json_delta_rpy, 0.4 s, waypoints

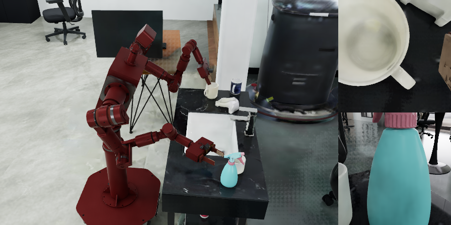R 632 -351 107, 82 -57 0, -57 -82 0, 74. L 593 377 143, 45 -4 -89, -9 -100 -1, 57. Base. Camera 515 -1557 1193, -8 82 -56, 99 10 0

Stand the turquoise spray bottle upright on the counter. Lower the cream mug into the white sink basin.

{"right": {"position": {"x": 1.5, "y": -2.6, "z": -0.4}, "rotation": {"roll": 0.3, "pitch": 0.0, "yaw": -0.1}}, "left": {"position": {"x": 3.6, "y": -1.9, "z": -1.9}, "rotation": {"roll": -0.2, "pitch": 0.2, "yaw": -0.1}, "grip": 0.64}}
